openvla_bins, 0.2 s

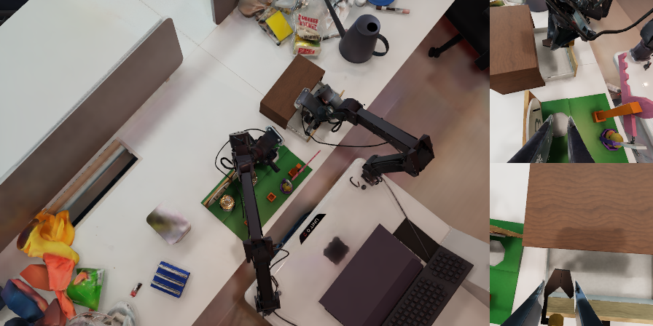R 228 -173 1461, -41 -1 91, 54 -81 24, 32. L 103 -56 1379, 63 -27 73, 62 75 -25, 16. Camera 1498, 0 -24 -97

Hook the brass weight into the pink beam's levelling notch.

127 133 122 134 104 114 0 139 128 123 127 134 98 48
